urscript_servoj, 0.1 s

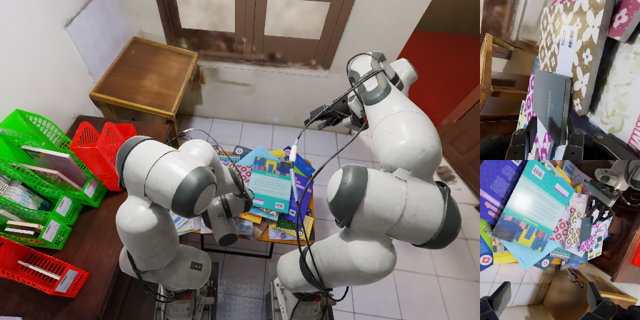R joints 13 -6 -34 -116 33 96 134, 494 -255 403, 3 62 -79, -30 76 58, 89. L joints -11 7 -22 -169 126 121 -96, 383 148 93, 82 27 -50, -40 -34 -85, 38. Camera -151 20 1129, 56 0 -83, 1 -100 1
servoj([0.2224, -0.1115, -0.5979, -2.0216, 0.5759, 1.6816, 2.3426]) # right
rq_move(2) # right
servoj([-0.1890, 0.1166, -0.3798, -2.9464, 2.2023, 2.1118, -1.6724]) # left
rq_move(146) # left

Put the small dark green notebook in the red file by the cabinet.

rq_move(0) # right
servoj([-0.2329, 0.1797, -0.4115, -2.9464, 2.1348, 1.9390, -1.6968]) # left
rq_move(181) # left
